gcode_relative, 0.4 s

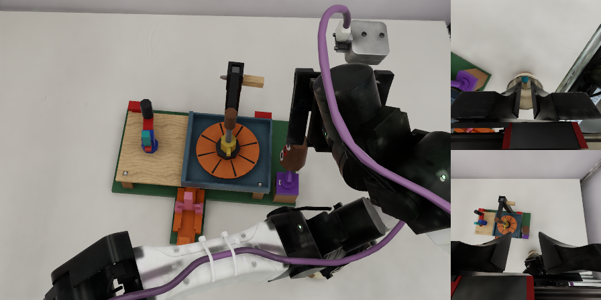R 318 -137 319, 85 2 -53, 0 -100 -3, 65. L 190 -199 72, 29 -54 -79, -87 -48 1, 22. Camera -12 22 863, 44 -4 -90, -1 -100 4

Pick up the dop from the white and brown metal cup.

T1 G91 G1 X0.0 Y0.0 Z0.0 A0.0 B0.0 C0.0 S66.7
T2 G91 G1 X1.0 Y-1.4 Z-1.0 A0.0 B0.0 C0.0 S0.0
